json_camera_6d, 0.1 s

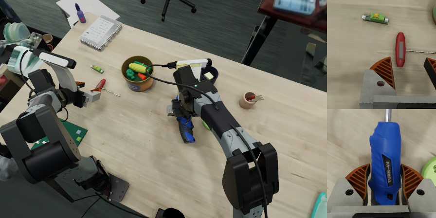R 78 18 813, -7 23 97, 99 -11 10, 55. L -301 -80 845, 29 -29 91, 92 35 -18, 60. Camera 796, 1 -43 -90
{"right": {"position": [0.078, 0.018, 0.813], "rotation": [-0.127, -0.967, 0.221, 0.990, -0.108, 0.096], "gripper": 0.055}, "left": {"position": [-0.301, -0.080, 0.845], "rotation": [0.268, -0.890, -0.367, 0.919, 0.351, -0.180], "gripper": 0.060}}

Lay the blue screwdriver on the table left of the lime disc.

{"right": {"position": [0.075, 0.004, 0.851], "rotation": [0.158, -0.965, 0.210, 0.987, 0.148, -0.062], "gripper": 0.014}, "left": {"position": [-0.298, -0.082, 0.841], "rotation": [0.274, -0.878, -0.392, 0.911, 0.367, -0.186], "gripper": 0.059}}
